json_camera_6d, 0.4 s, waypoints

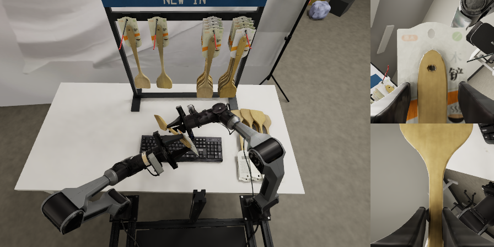R -62 21 877, -93 30 22, 37 84 40, 15. L -7 71 725, 91 -41 -12, 42 81 40, 50. Camera 1016, 0 -51 -86
{"right": {"position": [-0.062, 0.021, 0.877], "rotation": [0.069, -0.449, 0.891, 0.370, 0.841, 0.396], "gripper": 0.015}, "left": {"position": [-0.007, 0.071, 0.725], "rotation": [0.069, 0.414, -0.908, 0.417, 0.815, 0.403], "gripper": 0.050}}

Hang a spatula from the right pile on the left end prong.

{"right": {"position": [-0.062, 0.021, 0.877], "rotation": [0.068, -0.452, 0.889, 0.370, 0.839, 0.398], "gripper": 0.000}, "left": {"position": [-0.006, 0.071, 0.724], "rotation": [0.060, 0.422, -0.905, 0.421, 0.811, 0.406], "gripper": 0.008}}
